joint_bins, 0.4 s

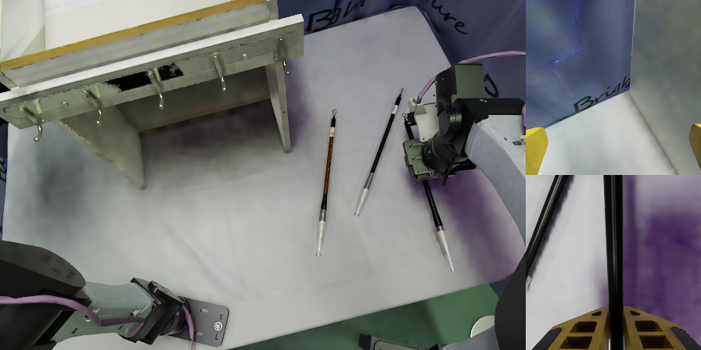R joints 9 104 71 -49 -1 -11, 350 -175 50, 13 5 -99, 33 -94 0, 8. L joints 64 91 95 -59 48 49, 273 508 304, 84 2 -55, 0 -100 -3, 94. Camera 60 -6 719, 31 17 -93, 20 -97 -11

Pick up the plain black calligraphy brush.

128 128 128 128 128 128 0 128 128 128 128 128 128 255
